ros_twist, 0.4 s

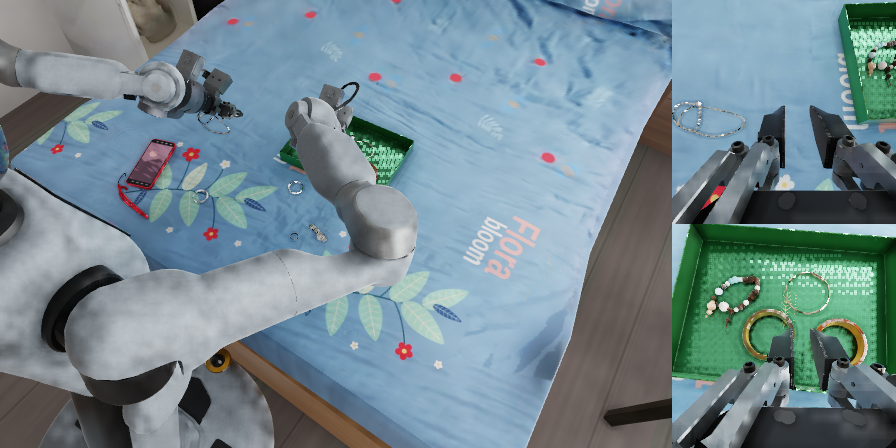R 686 -55 103, 57 10 -82, 17 -99 0, 17. L 599 222 140, 65 2 -76, 2 -100 0, 24. Camera -16 -500 1011, 45 30 -84, 56 -83 0

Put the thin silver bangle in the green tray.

right_twist: {linear: {x: -0.157, y: -0.040, z: 0.046}, angular: {x: -0.01, y: 0.00, z: 0.00}}
right_gripper: {position: 0.018}
left_twist: {linear: {x: 0.000, y: 0.000, z: 0.000}, angular: {x: 0.00, y: 0.00, z: 0.00}}
left_gripper: {position: 0.024}
